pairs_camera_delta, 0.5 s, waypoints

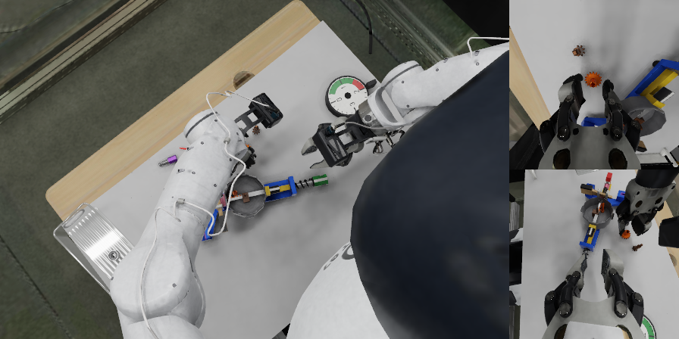R 117 -21 984, -71 50 49, -49 -86 16, 27. L -24 -46 1071, 19 1 98, 64 76 -13, 34. Camera 1082, 0 -18 -98

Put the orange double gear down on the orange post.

R: grip=-1 | L: position x=+2 y=+2 z=+7 rotation rx=-0.3 ry=-0.1 rz=+0.2 grip=-1
